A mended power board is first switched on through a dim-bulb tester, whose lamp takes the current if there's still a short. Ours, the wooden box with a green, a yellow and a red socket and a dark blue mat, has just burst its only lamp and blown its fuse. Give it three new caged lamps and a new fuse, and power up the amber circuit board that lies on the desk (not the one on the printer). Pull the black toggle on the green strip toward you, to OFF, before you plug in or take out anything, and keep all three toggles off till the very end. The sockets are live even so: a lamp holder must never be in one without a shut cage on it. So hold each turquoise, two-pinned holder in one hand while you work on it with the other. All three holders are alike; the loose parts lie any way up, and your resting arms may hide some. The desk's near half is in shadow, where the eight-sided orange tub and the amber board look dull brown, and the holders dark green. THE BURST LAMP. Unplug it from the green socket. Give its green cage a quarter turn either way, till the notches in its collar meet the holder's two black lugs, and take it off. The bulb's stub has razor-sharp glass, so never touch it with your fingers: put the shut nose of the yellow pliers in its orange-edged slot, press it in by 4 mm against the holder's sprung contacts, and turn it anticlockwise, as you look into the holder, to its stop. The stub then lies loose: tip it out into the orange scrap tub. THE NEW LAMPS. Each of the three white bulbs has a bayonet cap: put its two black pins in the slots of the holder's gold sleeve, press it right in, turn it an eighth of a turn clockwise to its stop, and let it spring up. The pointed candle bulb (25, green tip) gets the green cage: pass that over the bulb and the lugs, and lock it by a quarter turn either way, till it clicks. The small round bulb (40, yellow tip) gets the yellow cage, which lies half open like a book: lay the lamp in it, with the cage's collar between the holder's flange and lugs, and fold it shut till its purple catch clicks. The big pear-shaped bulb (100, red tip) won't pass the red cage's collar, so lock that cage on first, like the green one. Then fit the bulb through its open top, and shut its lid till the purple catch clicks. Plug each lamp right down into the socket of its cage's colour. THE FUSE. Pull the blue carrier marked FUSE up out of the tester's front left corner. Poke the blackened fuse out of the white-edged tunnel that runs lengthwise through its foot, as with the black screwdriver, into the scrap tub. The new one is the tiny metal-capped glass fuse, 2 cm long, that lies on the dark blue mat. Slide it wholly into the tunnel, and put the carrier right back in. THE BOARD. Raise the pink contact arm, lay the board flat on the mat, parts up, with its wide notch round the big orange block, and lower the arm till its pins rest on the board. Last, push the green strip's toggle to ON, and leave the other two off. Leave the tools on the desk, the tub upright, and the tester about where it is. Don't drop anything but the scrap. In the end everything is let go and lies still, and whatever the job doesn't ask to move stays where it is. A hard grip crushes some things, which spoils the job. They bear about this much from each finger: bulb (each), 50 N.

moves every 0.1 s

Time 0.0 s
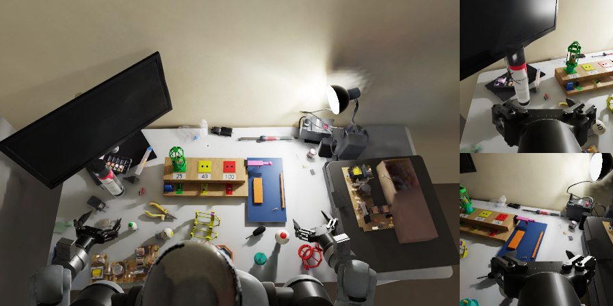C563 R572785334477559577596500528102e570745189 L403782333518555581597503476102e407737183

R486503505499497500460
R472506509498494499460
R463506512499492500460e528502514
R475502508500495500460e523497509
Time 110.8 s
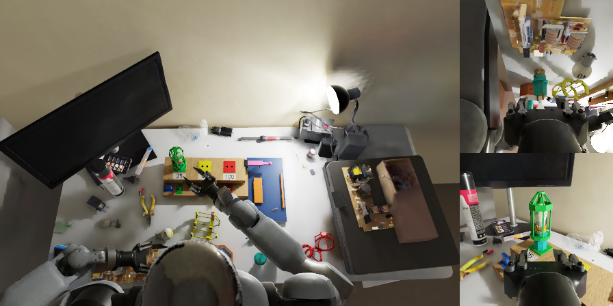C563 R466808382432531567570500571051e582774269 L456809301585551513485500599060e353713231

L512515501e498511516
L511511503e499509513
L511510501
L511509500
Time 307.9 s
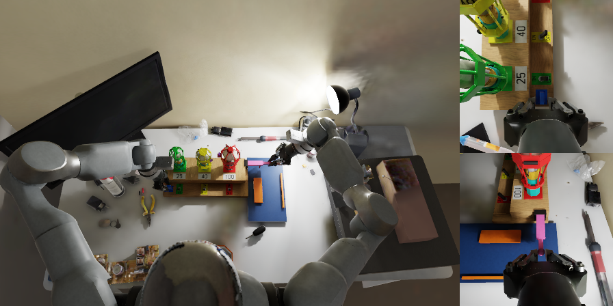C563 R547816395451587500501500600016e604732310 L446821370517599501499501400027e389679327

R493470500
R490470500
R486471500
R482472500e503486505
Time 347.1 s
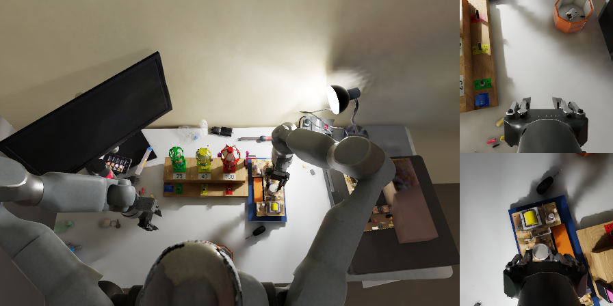C563 R550821367495597477404501527034e587682333 L442814333526596499484503401047e376665312

R497504500
R497504500
R496503500e503506500
R496502500e503506500
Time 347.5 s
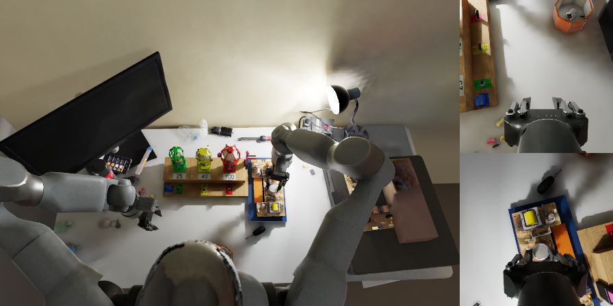C563 R550821367495597477403501526034e587683333 L442814333526596499484503401047e376665312

R496502500
R496502500
R496502500
R496502500
R496502500
R496502500
R496498500
R496494500
R497494500
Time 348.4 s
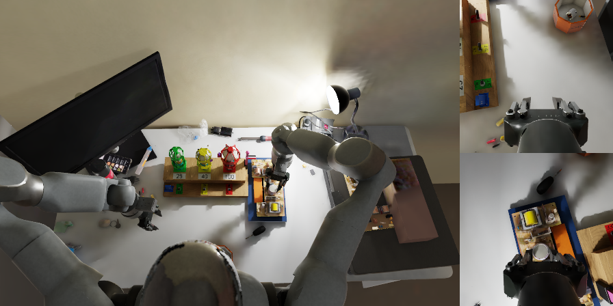C563 R550821367495597477404501526034e587683332 L442814333526596499484503401047e376665312

R497495500
R497498500
R496498500
R496498500
R496498500
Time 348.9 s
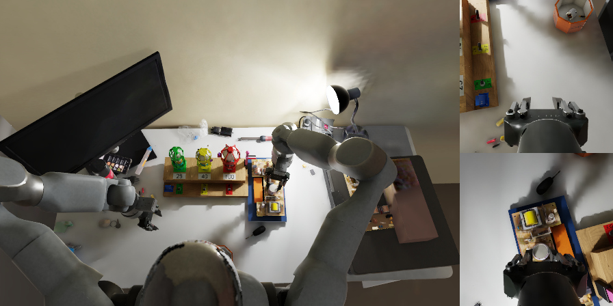C563 R550820367495597477404501527034e588683332 L442814333526596499484503401047e376665312

R497498500
R498499500
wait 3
R498500500
R497501500501499500490
R498503500
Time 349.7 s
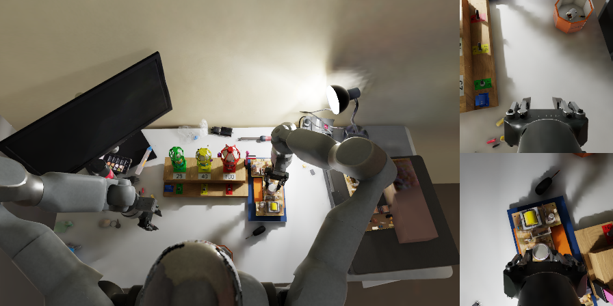C563 R549820367494597477403500526034e588683332 L442814333526596499484503401047e376665312

R499504499
R500505500
R500506500
R501504501
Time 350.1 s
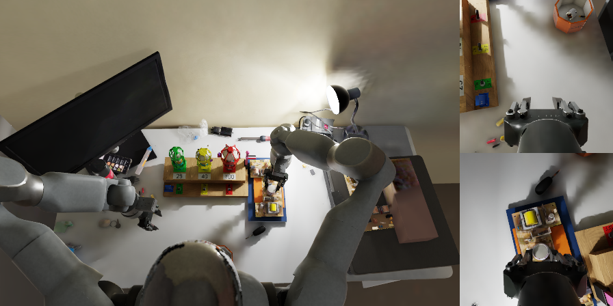C563 R548821366494597477403500526034e587683333 L442814333526596499484503401047e376665312

R501502501
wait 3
R500497500
R500493500
R502494500
R503497501
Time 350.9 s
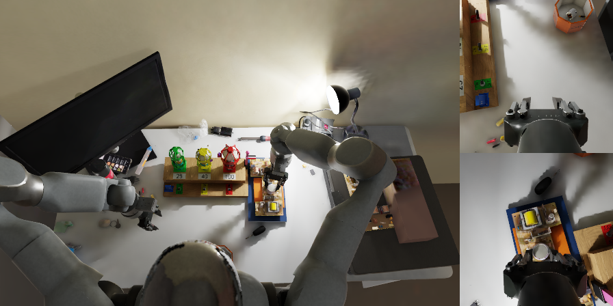C563 R548820367494597478403500526034e587683332 L442814333526596499484503401047e376665312

R503502499
R502504499
R502505499
R502505500
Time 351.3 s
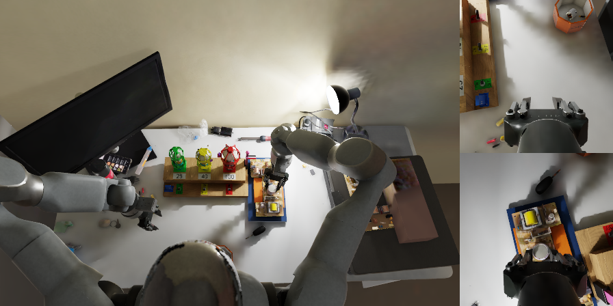C563 R549821367494597478403500526034e588683332 L442814333526596499484503401047e376665312

R501503500
R501502500
R501502500
R501502500
R502502500
R502502499
R502501499
hold
R501497499
R501492499
R500493499
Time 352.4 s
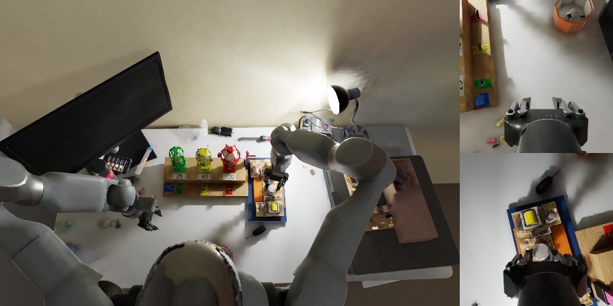C563 R549821367495597478403501526034e588683332 L442814333526596499484503401047e376665312

R499496500
R499501499
R499503499
R499504499
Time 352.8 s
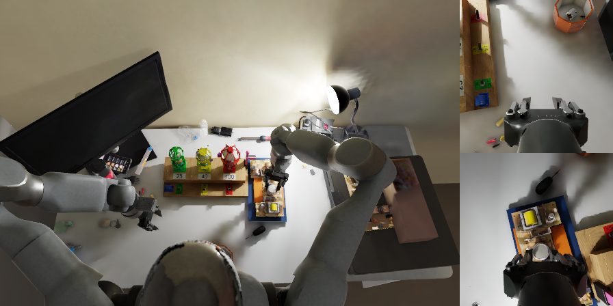C563 R549821366495597478403501526034e588683332 L442814333526596499484503401047e376665312

R499503501
hold
hold
hold
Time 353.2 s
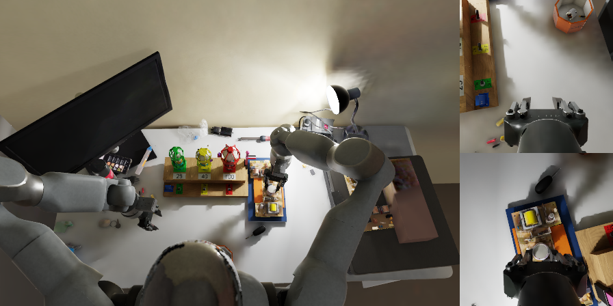C563 R548822366494597478403500526034e587684333 L442814333526596499484503401047e376665312

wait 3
R500501500
R500504500
R500504500
R500502500
hold
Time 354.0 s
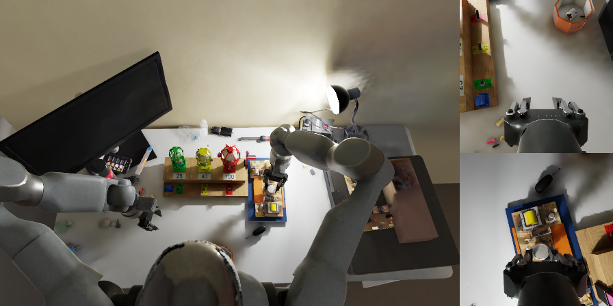C563 R548823367495597478403500526034e587684333 L442814333526596499484503401047e376665312

hold
R500501500500500500514
R500501500500500500512
R500501500500500500511
R500501498
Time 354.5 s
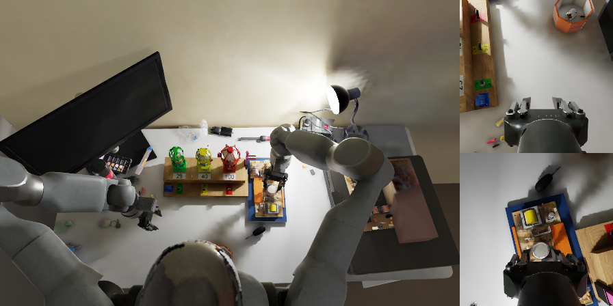C563 R549823367495597478403501526044e587684333 L442814333526596499484503401047e376665312

R500501498
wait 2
R500486502
R501471506
R499465513500505501495
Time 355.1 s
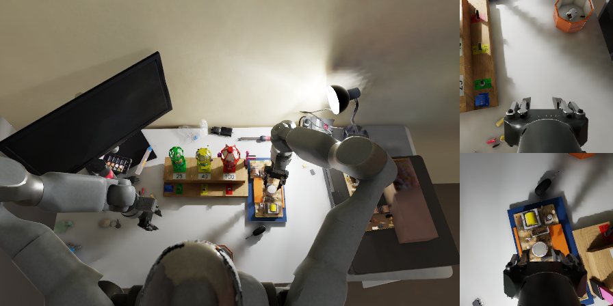C563 R548816368494597477404500527044e588681332 L442814333526596499484503401047e376665312

R495468515500511502495
R493476515499515502500e510499494
R491481517498518503500e511505495
R488485515498519504500
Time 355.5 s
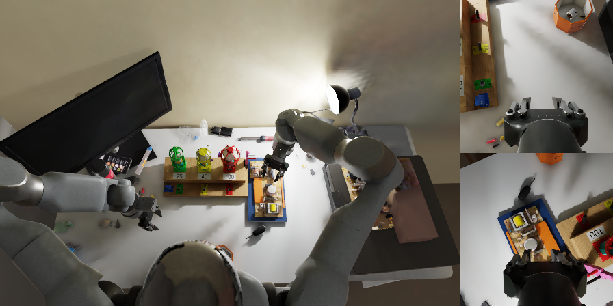C563 R545808372486596477410498544040e590679330 L442814333526596499484503401047e376665312

R490486515498519503500
R490485515498518503500
R491484517499518503500e510506495
R490484517498519503500e512507494
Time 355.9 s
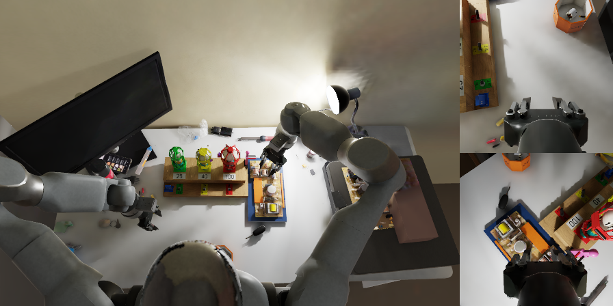C563 R540801379475594479428496569040e592680329 L442814333526596499484503401047e376665312

R488485515498519504500
R489485515498518504500
R490484514498518504500
R490484516498519503500
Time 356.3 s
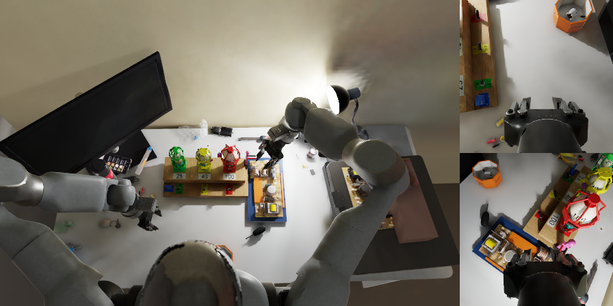C563 R535796384465592484449496586040e595681327 L442814333526596499484503401047e376665312

R489484515498519503500
R489484515498518504500e510503494
R489483514498518504500e511505493
R488484513497519504500
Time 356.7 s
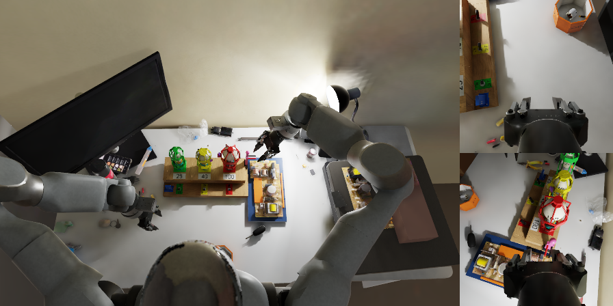C563 R530789390457590491474497597040e598682325 L442814333526596499484503401047e376665312

R487485512497518504500
R488485513498518504500
R488484513498518504500
R493489507499510502500
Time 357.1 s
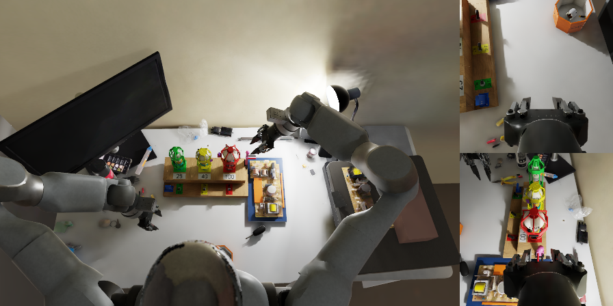C563 R526784395451587500499500600040e600681323 L442814333526596499484503401047e376665312

R498495502
hold
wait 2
R499507500
R497515500500501501500
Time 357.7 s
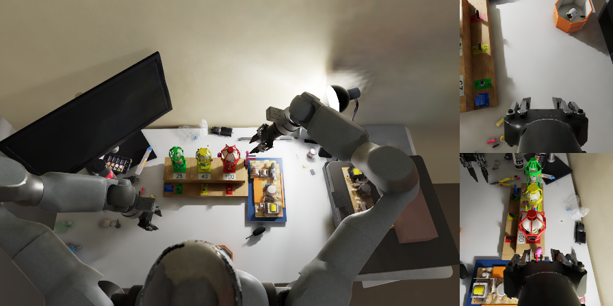C563 R525785396451587501500499600040e600682323 L442814333526596499484503401047e376665312

R497518498
R497515498
R498507500
R498506500
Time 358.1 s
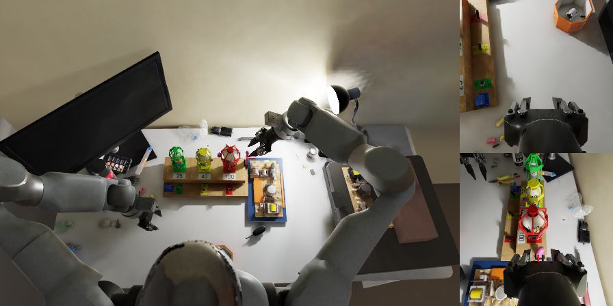C563 R524790395451587501501500600040e600684324 L442814333526596499484503401047e376665312

R497507501
R496508500
R497507500
R497506500
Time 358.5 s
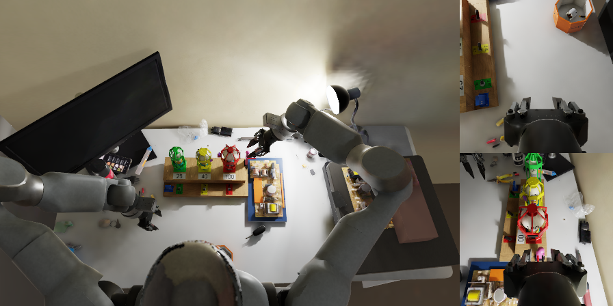C563 R523792395451587501501500600040e599685325 L442814333526596499484503401047e376665312

R497506500
R497505500
R498503500499500501460e500506501
R499501500499500501460e501506500
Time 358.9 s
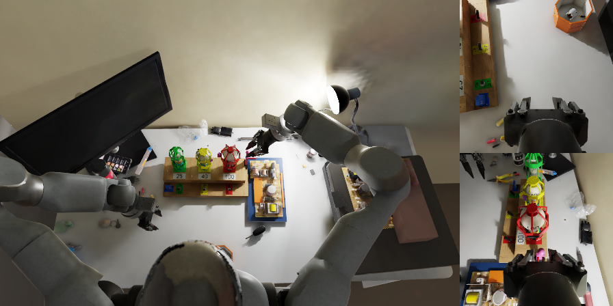C563 R522794395450587500500500600023e598687326 L442814333526596499484503401047e376665312

R500501501500500500470
R501500500500500500484
R501500500500500500484
R501500500500500500484
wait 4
R513502501
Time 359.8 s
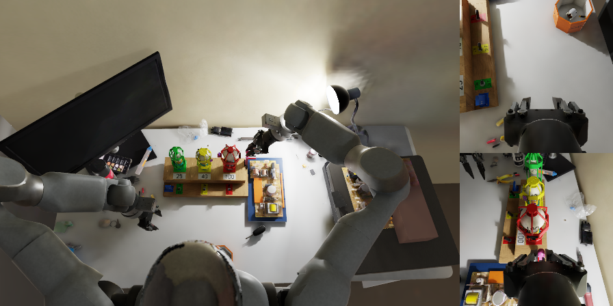C563 R522794395450586500500500600016e599688325 L442814333526596499484503401047e376665312

R525504501
R533509501
R533512501
R531517501
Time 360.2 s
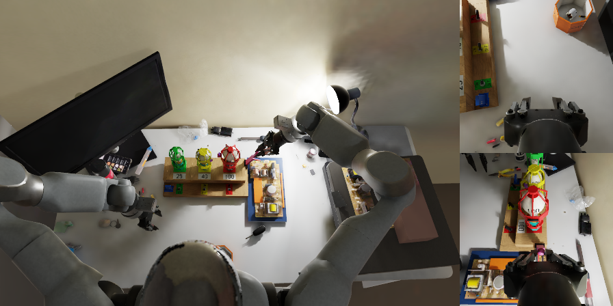C563 R533796395449586500500500600016e602689323 L442814333526596499484503401047e376665312

R530521501e508515494
R527526501e506518496
R522527501
R516528501
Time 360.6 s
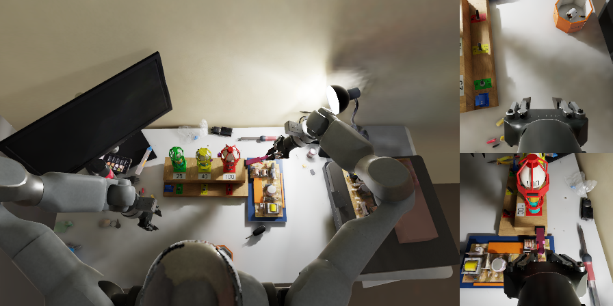C563 R543805395450586500500500600016e604695321 L442814333526596499484503401047e376665312

R512527501
R507521501
R503517501
R501516501
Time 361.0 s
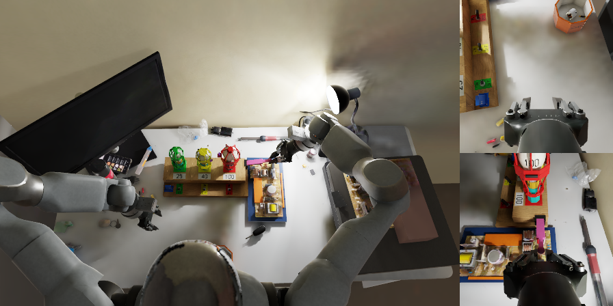C563 R547812395450586500501500600016e603699322 L442814333526596499484503401047e376665312

R500515501
R498510501
R497508501e499508500
R497508501e499508500
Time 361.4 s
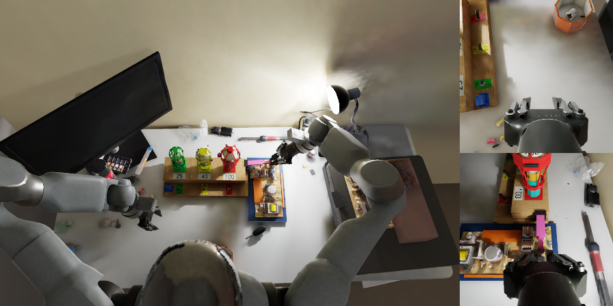C563 R547816395450587500500500600016e602702323 L442814333526596499484503401047e376665312

R497507501
R497506501
R497507501
R496507501
